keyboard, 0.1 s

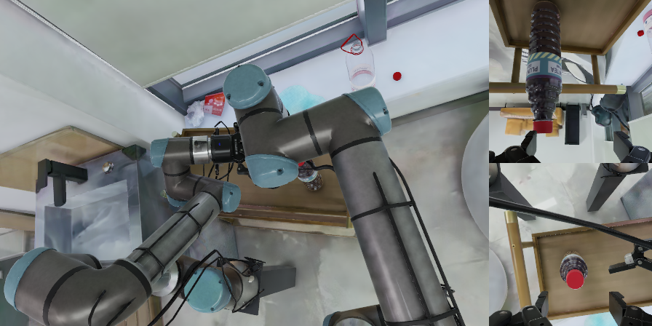R -183 760 252, -2 100 -4, -97 -1 26, 70. L -245 827 288, 92 39 8, -9 0 100, 87. Camera 1347, -36 89 27, 93 37 0

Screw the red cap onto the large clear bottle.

-
